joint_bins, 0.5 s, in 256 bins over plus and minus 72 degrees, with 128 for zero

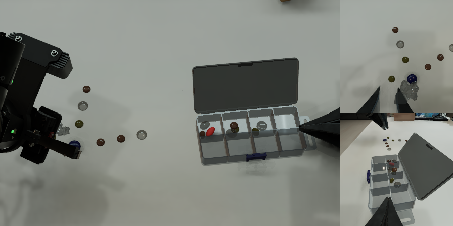R joints -8 126 67 -41 -77 -102, 354 -184 30, 9 97 -23, 100 -9 0, 0. L joints -24 93 53 -21 0 3, 347 154 48, 42 -20 -89, -44 -90 0, 21. Camera 5 0 695, 49 -1 -87, -1 -100 0

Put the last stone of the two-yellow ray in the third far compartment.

128 129 129 125 128 126 0 128 128 128 128 128 128 62
